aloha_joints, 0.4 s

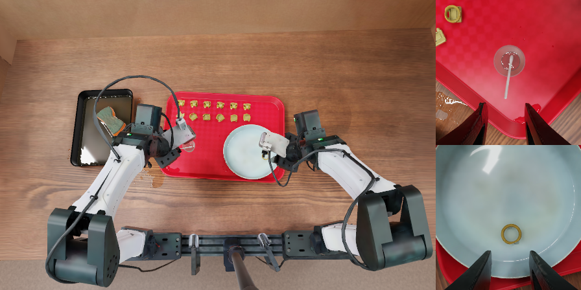R joints 12 86 39 -27 -22 -59, 260 -138 62, 20 41 -89, 94 -32 6, 35. L joints -10 82 47 -37 11 46, 281 169 94, 26 -25 -93, -83 -55 -8, 35. Camera 15 30 928, 31 1 -95, -2 -100 -1
[-0.169, 1.437, 0.823, -0.653, 0.191, 0.804, 0.36, 0.202, 1.496, 0.689, -0.468, -0.375, -1.023, 0.37]

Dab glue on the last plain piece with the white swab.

[-0.169, 1.592, 0.825, -0.563, 0.224, 0.881, 0.37, 0.202, 1.496, 0.689, -0.468, -0.375, -1.023, 0.37]
